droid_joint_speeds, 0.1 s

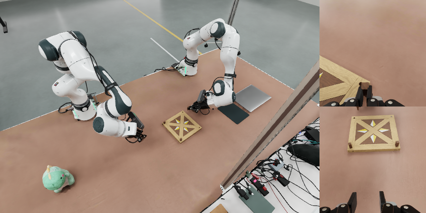R joints 30 9 -18 -127 54 127 -119, 510 -282 191, -5 61 -79, 100 8 -1, 38. L joints 10 45 -37 -105 -18 115 132, 420 177 70, -62 -45 -64, -58 81 -1, 10. Camera 1061 -512 1104, -56 36 -75, 53 85 1

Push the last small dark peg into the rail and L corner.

[0.00, 0.00, 0.00, 0.00, 0.00, 0.00, 0.00, 0.57, -0.06, 0.04, -0.02, -0.02, -0.01, 0.09, -0.04, 1.00]
